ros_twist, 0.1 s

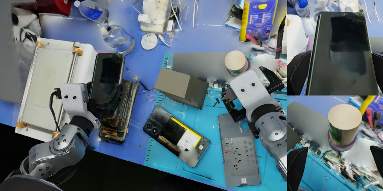R 296 -111 53, 69 45 -57, 53 -85 -3, 80. L 261 181 137, 82 -3 -57, -4 -100 0, 74. Camera 170 -197 718, 12 43 -90, 10 -90 -42

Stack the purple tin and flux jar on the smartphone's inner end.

right_twist: {linear: {x: 0.009, y: -0.003, z: -0.013}, angular: {x: -0.01, y: 0.05, z: -0.04}}
right_gripper: {position: 0.082}
left_twist: {linear: {x: 0.000, y: 0.000, z: 0.000}, angular: {x: 0.00, y: 0.00, z: 0.00}}
left_gripper: {position: 0.033}
